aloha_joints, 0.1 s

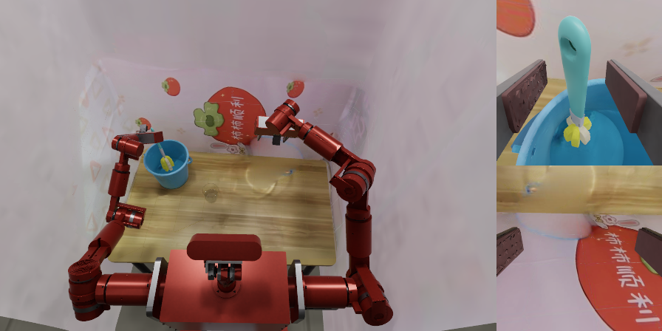R joints -124 -100 144 -56 -35 -77 51, 563 -141 391, 37 9 -92, -1 100 10, 94. L joints -139 -85 105 -86 -13 86 -20, 692 375 238, 71 -13 -69, -2 -99 16, 47. Camera -159 -37 1264, 56 -1 -83, 1 -100 2
[-2.427, -1.489, 1.832, -1.501, -0.220, 1.508, -0.348, 0.50, -2.156, -1.754, 2.515, -0.972, -0.603, -1.340, 0.891, 1.00]

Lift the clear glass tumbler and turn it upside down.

[-2.439, -1.487, 1.829, -1.526, -0.225, 1.544, -0.351, 0.83, -2.156, -1.754, 2.515, -0.972, -0.603, -1.340, 0.891, 1.00]
